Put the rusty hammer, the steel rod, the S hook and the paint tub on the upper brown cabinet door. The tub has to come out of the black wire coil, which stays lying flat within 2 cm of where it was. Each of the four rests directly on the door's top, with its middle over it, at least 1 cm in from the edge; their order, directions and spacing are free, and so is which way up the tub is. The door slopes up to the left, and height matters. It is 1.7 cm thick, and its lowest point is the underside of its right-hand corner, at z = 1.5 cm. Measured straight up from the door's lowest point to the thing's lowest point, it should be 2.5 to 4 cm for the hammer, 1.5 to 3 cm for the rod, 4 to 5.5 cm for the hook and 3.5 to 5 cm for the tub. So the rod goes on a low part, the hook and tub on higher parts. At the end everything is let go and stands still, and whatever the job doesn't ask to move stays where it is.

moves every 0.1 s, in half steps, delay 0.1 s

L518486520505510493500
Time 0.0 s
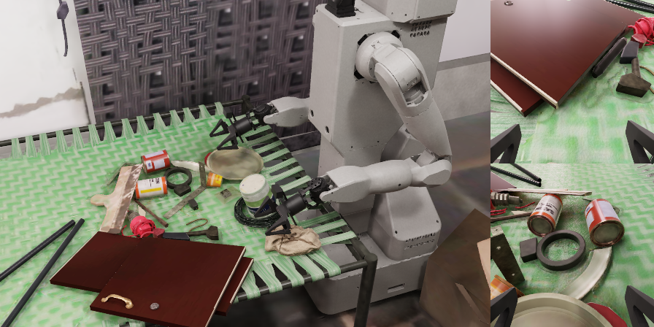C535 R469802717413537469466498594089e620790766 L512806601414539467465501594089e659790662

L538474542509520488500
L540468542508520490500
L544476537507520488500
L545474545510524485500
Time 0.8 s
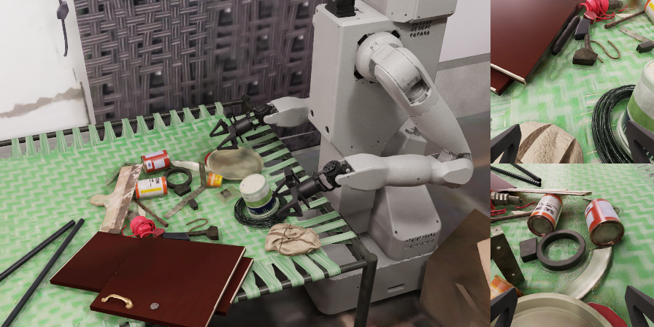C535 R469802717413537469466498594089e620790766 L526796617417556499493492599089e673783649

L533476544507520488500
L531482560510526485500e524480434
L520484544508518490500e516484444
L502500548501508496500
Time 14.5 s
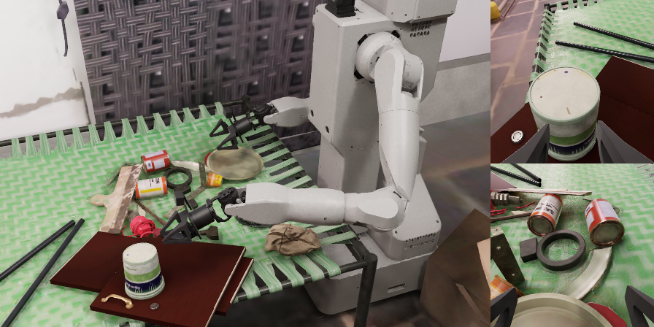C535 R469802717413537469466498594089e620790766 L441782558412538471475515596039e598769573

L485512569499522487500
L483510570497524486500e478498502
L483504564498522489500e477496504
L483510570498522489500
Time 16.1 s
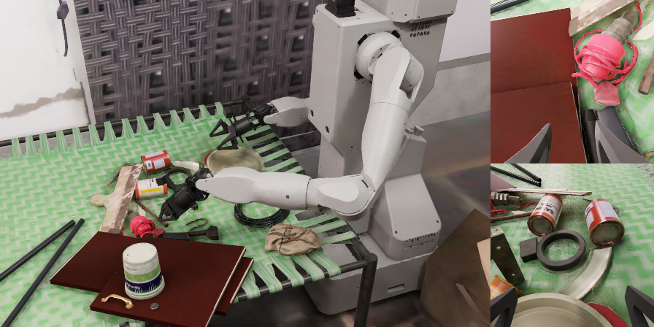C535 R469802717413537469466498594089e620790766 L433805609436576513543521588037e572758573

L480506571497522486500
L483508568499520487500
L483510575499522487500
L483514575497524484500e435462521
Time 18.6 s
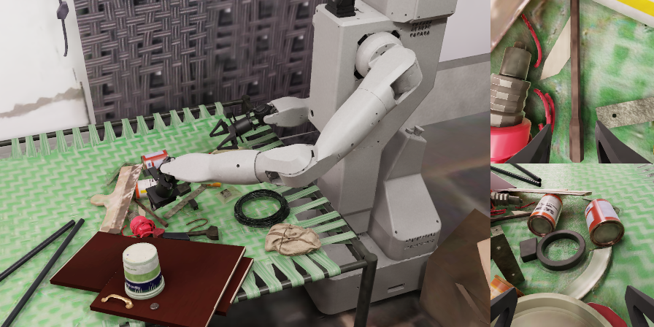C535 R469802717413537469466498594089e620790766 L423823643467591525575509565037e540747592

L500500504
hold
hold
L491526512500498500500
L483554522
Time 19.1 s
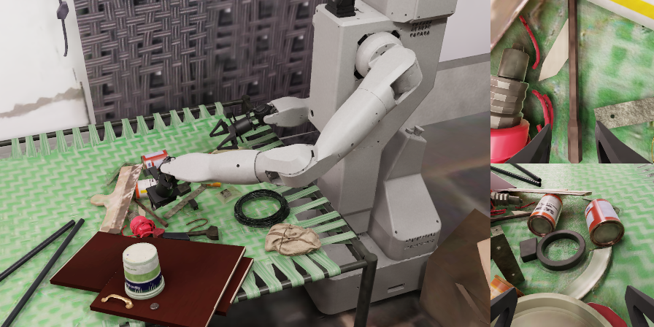C535 R469802717413537469466498594089e620790766 L423823643467591526575509565037e539747593

L487554525500496500500
L497544525
L495530513
L491522501
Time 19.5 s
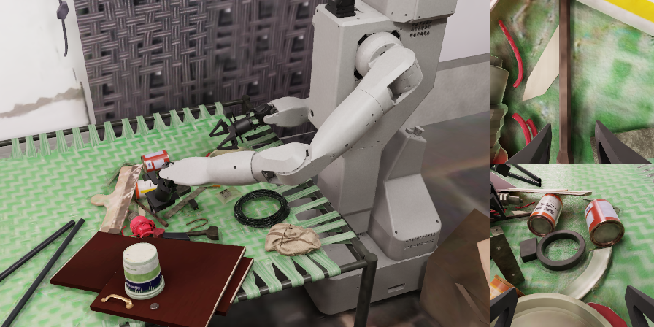C535 R469802717413537469466498594089e620790766 L421832649467591526575508566037e537750600

L489516496
L492516499
L494516500
L495508507500502500462
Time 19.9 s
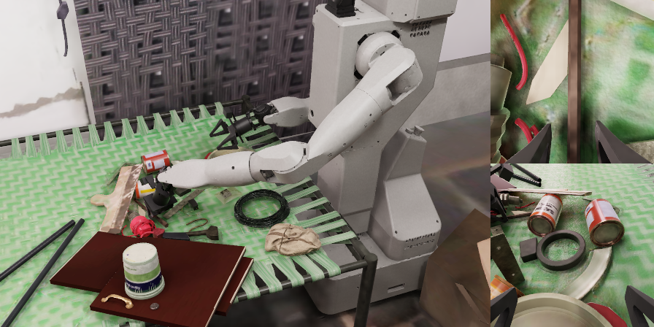C535 R469802717413537469466498594089e620790766 L418835647466591525574509567037e536751604

L500506504500502500462
L501504498498500499478
L501502498500500500484
L501502496500500500485
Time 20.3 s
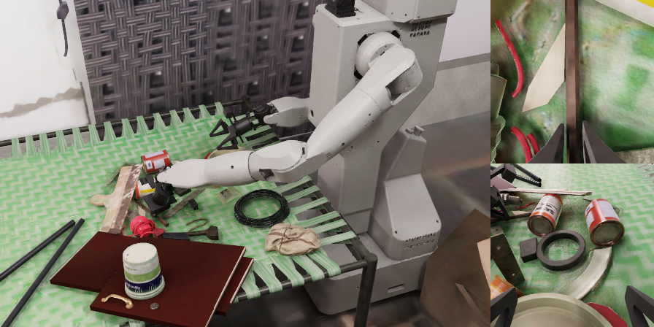C535 R469802717413537469466498594089e620790766 L418835648466591526575509566016e535751605

L501502496498498499485
L503494491
L508486484
L509476482
L506472472
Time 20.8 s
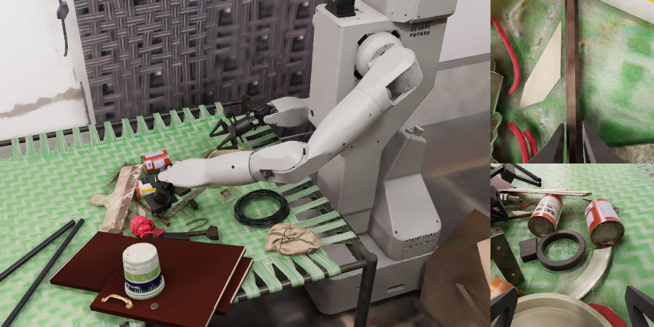C535 R469802717413537469466498594089e620790766 L420835648467591525575509566016e536751603

L503448469
L498424470
L493400472
L491390471
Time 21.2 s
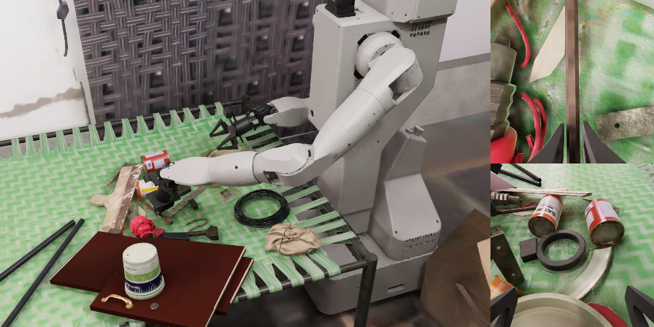C535 R469802717413537469466498594089e620790766 L423825643468592524575509566016e539747595

L492426482
L492466493
L496492499
L500500504
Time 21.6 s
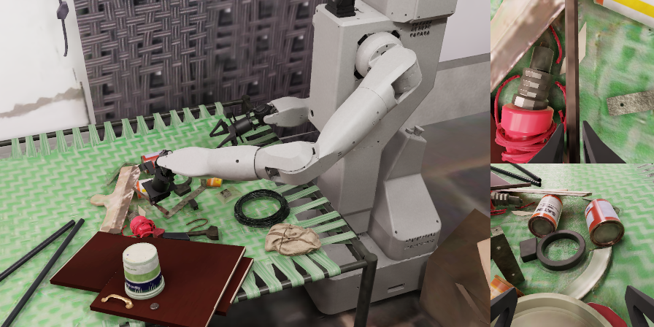C535 R469802717413537469466498594089e620790766 L421815639466591524574510567016e539743589

L500498504
L499496504
L496492500
L494492500
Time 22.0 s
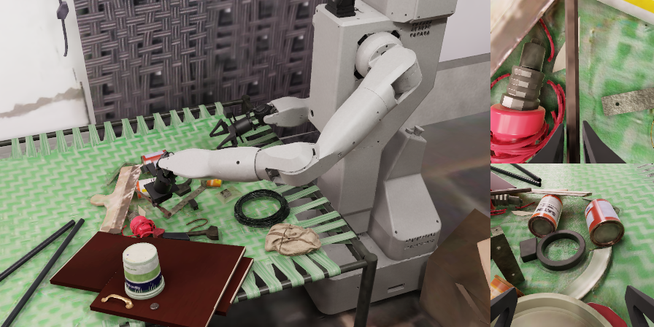C535 R469802717413537469466498594089e620790766 L423817640468591524574509566016e540743589

L494492498
L496494499
hold
hold
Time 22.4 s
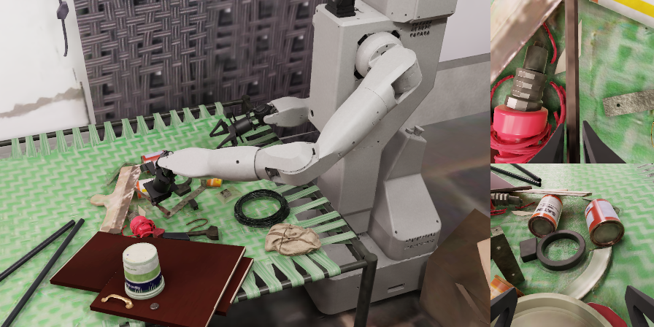C535 R469802717413537469466498594089e620790766 L422816640467591524574509566016e540743589

hold
L514494473500492500490
L530488447497482501490
L541488430496478499490
L545500412492476497490
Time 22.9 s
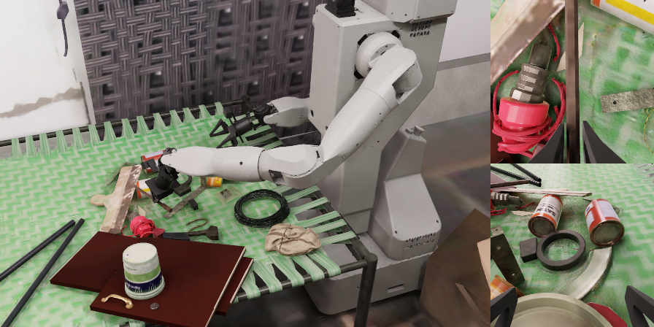C535 R469802717413537469466498594089e620790766 L425811635464591521568511572016e544744584

L545502419494476498490
L544500439496478499490
L543506441496478499490e531462445
L543500437494478498490
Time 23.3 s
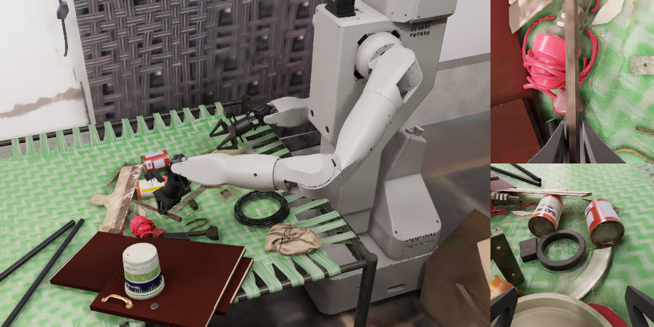C535 R469802717413537469466498594089e620790766 L432812621462592512555513582016e553744576

L529482434495478502490
L521478425492476504490
L535492423494476500490e529460457
L538500437494480498490
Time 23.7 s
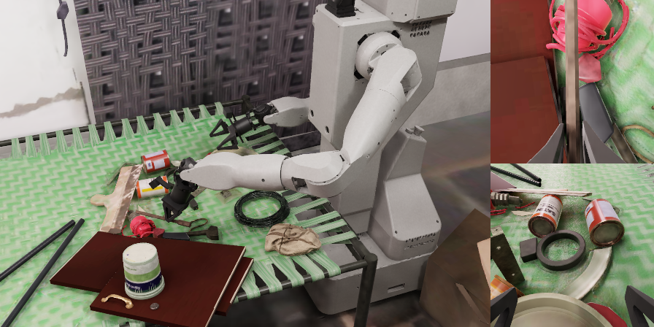C535 R469802717413537469466498594089e620790766 L439810610461592502541515590016e558737568

L534498436494478500490
L536500432494474500490
L535502445498478499490
L527520455497488501490
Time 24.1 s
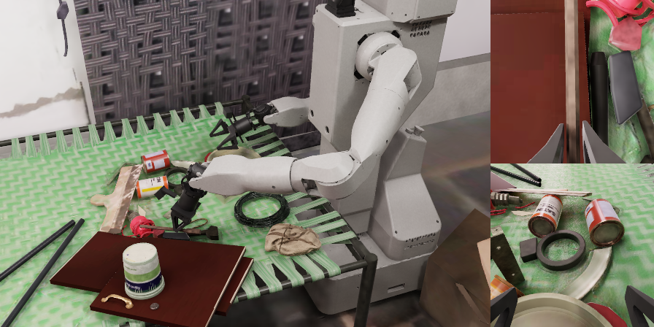C535 R469802717413537469466498594089e620790766 L446810597462592492524518595016e564734562

L521536467e509482486
L519540477498498499490e500478489
L511524481
L495506483499496502490
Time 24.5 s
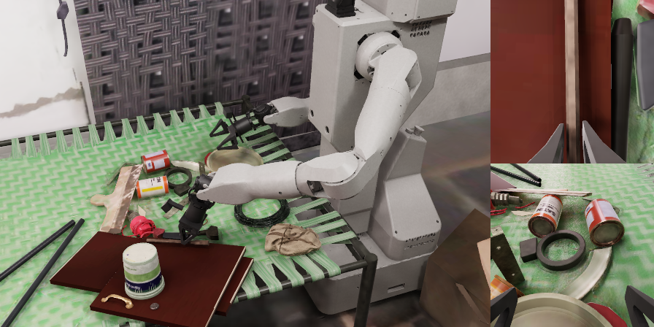C535 R469802717413537469466498594089e620790766 L451818593463592490522519596016e567733560

L498506482
L503512486
L505518493
L504520495
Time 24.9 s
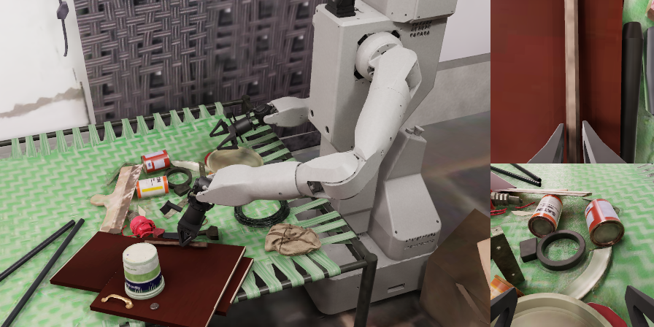C535 R469802717413537469466498594089e620790766 L450818590462592489520519596016e567733560

L505522493
L503520497
L503514499500502500523
L504510500500502500523
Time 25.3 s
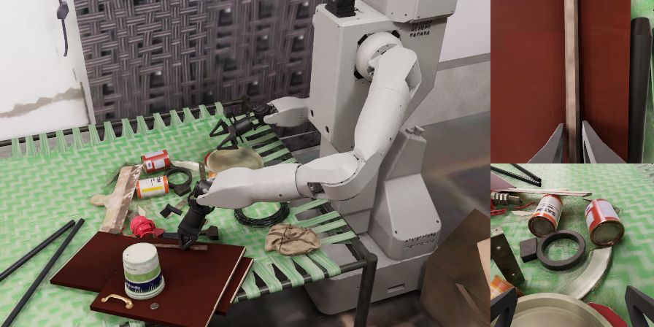C535 R469802717413537469466498594089e620790766 L450820589462592489520519596017e567733560

L505508498498500499519
L505508498
L507510498
L507510498
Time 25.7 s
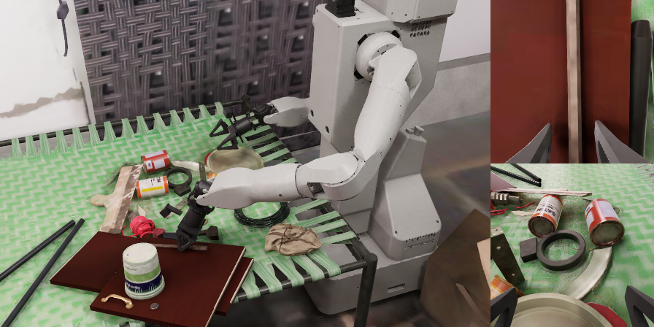C535 R469802717413537469466498594089e620790766 L450820589461591489520520596036e567734560

L504506500
L503504499
L503504499
L503504499
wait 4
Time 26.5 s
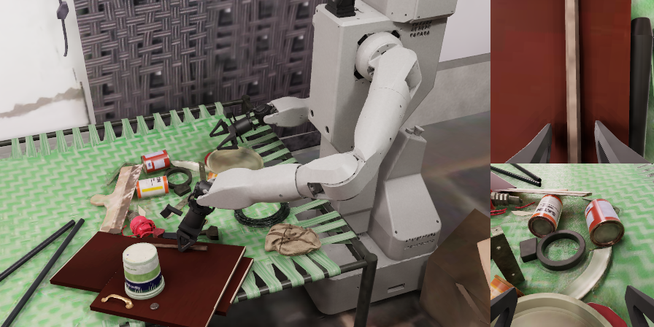C535 R469802717413537469466498594089e620790766 L450820589461592489520520596036e567734560

L506482500
L514466503
L526440516507494498500
L530420516513486499500
L525442535519480501500
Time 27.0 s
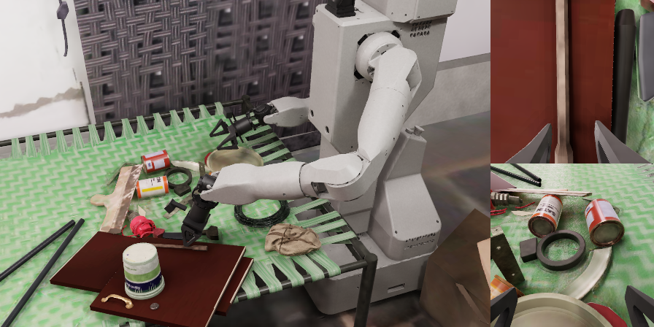C535 R469802717413537469466498594089e620790766 L455812593463593491516515598036e570732558

L528486551520476497500e507492494
L533520572522478493500e495498502
L530524586522482493500
L507502556515488501500
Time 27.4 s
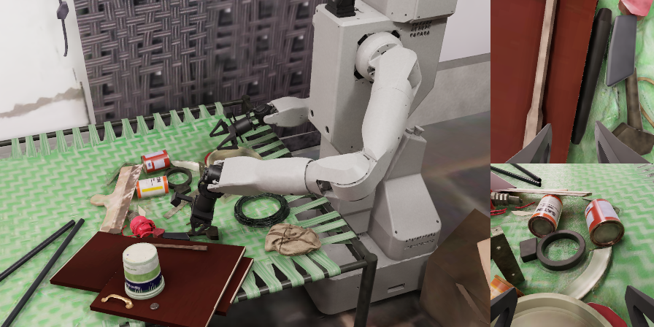C535 R469802717413537469466498594089e620790766 L461812603468595498498502600036e572732556

L504508546510492502500
L507518543506490500500e486502508
L511524545507492498500e486504508
L512518543507496498500
